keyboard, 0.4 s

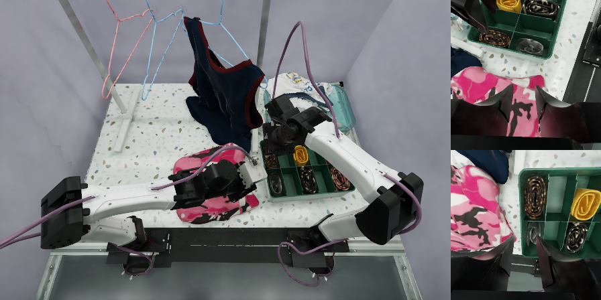R 164 681 370, -8 92 37, 99 5 10, 38. L 75 696 261, 77 53 35, 37 7 -92, 37. Camera 854, 0 87 48, 100 0 0

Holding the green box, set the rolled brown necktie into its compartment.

R> d7 f29 w3 k6 e1 l2 x1 L> d37 f23 s16 i2 e8 j2 x1
